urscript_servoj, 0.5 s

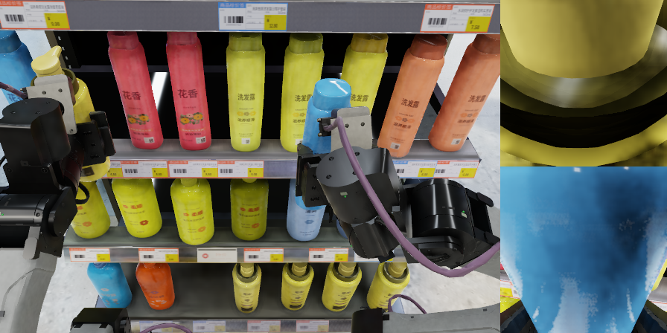R joints 76 40 64 -51 64 25, 181 -118 406, 96 17 -20, 17 -98 -1, 58. L joints 0 37 61 -38 -14 -4, 239 270 405, 94 24 -23, 25 -97 1, 74. Camera -247 -8 810, 69 -1 -72, 0 -100 1
servoj([1.3331, 0.7037, 1.1218, -0.8928, 1.1153, 0.4421]) # right
rq_move(91) # right
servoj([-0.0034, 0.6439, 1.0617, -0.6577, -0.2455, -0.0637]) # left
rq_move(44) # left

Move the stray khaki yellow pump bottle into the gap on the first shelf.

rq_move(206) # right
servoj([-0.3685, 0.5370, 1.0696, -0.8597, -0.6571, -0.2699]) # left
rq_move(157) # left
